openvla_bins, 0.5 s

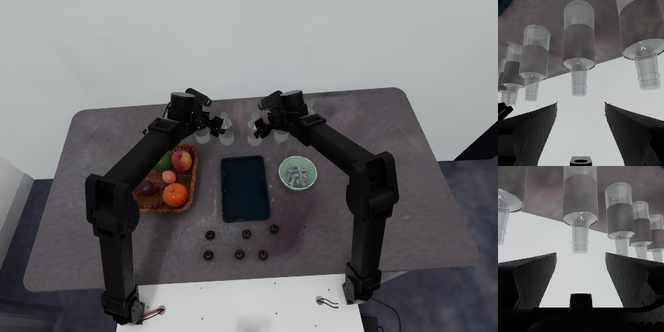R 48 -155 967, -49 -21 84, -78 54 -32, 55. L -116 -159 962, 44 -27 86, -84 -46 28, 56. Camera 920, -1 -51 -86

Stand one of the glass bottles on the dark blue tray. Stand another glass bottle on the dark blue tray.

128 128 128 128 128 128 159 128 128 128 128 128 128 159
